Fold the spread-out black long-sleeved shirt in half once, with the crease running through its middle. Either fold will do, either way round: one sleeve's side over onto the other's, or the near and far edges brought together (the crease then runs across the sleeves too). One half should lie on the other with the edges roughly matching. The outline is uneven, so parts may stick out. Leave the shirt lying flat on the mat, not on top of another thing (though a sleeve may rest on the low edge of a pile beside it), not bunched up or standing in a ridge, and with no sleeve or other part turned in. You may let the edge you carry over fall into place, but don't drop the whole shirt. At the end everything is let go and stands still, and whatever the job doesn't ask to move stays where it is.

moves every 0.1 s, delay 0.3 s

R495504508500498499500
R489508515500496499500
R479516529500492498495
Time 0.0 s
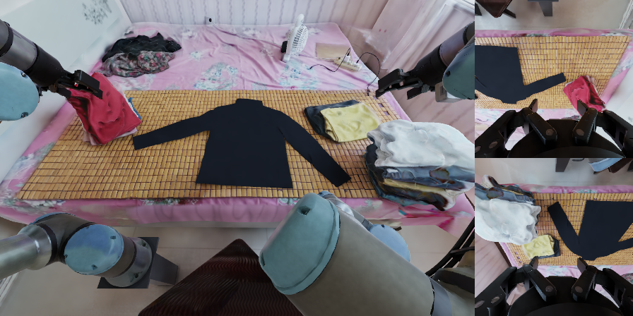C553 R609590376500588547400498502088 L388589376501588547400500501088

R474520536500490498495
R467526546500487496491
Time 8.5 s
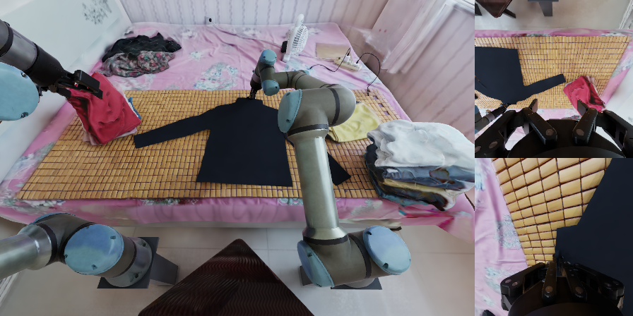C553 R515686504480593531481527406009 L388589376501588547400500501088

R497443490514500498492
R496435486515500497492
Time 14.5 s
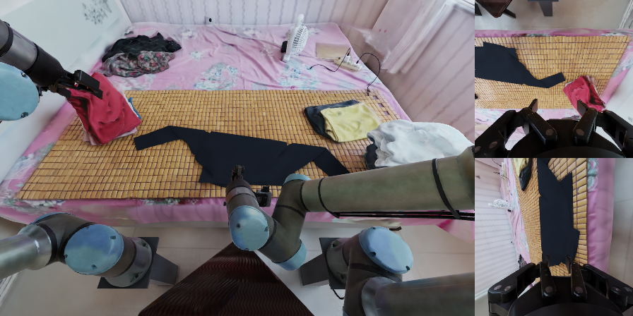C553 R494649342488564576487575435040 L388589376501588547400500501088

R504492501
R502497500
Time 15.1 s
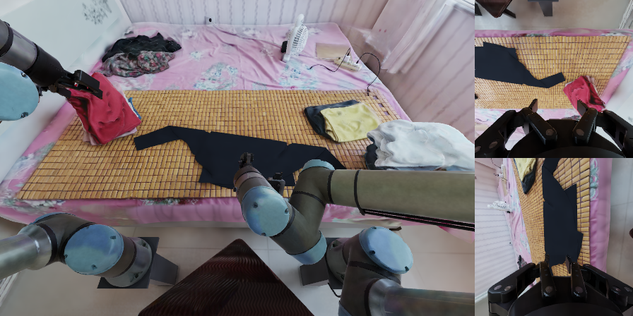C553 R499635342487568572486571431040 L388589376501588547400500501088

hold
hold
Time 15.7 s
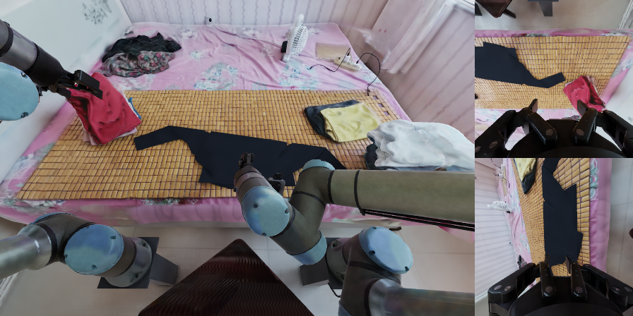C553 R499635342487568572486571431040 L388589376501588547400500501088

hold
hold
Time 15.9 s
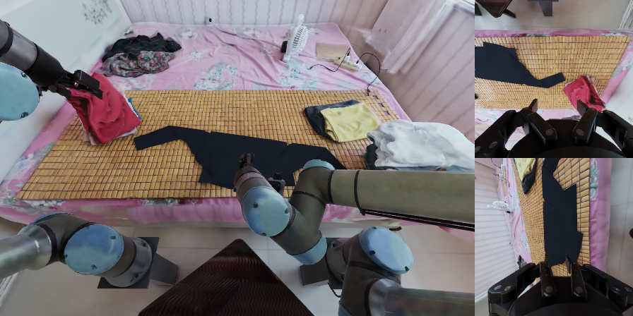C553 R499635342487568572486571431040 L388589376501588547400500501088

hold
hold
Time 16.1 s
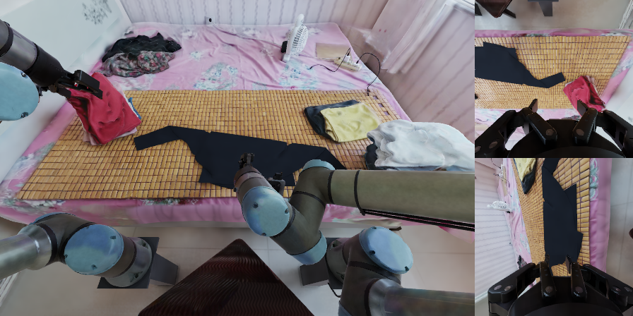C553 R499635342487568572486571431040 L388589376501588547400500501088

done
